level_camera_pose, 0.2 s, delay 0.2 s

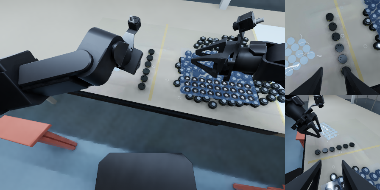R 160 261 276, -82 34 46, 49 0 87, 38. L -31 322 309, 28 82 50, 88 0 -48, 39. Base. Camera 422, 0 87 50, 100 0 0
R540565319418534546549500587038 L492580327528582550588500452039 B500500500

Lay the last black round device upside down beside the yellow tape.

done
